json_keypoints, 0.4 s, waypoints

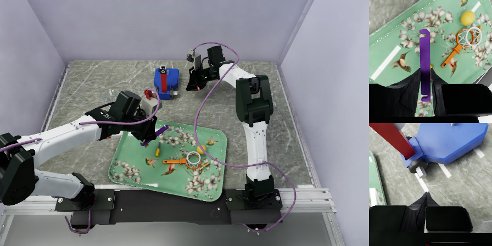R 496 -72 71, 24 79 -57, 81 -49 -34, 0. L 220 69 118, 33 -60 -73, -71 -66 23, 18. Camera -197 -38 878, 53 -2 -85, -1 -100 1
{"right": {"points": [467.2, -166.4, 139.2, 487.8, -67.1, 74.3, 503.9, -76.8, 67.5]}, "left": {"points": [181.2, 140.9, 205.5, 206.9, 56.3, 122.2, 233.9, 81.4, 113.6]}}

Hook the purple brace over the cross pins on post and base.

{"right": {"points": [499.7, -128.0, 187.2, 538.3, -38.6, 116.3, 555.8, -48.4, 116.4]}, "left": {"points": [229.1, 210.2, 236.2, 267.0, 112.4, 176.8, 278.3, 127.5, 163.6]}}
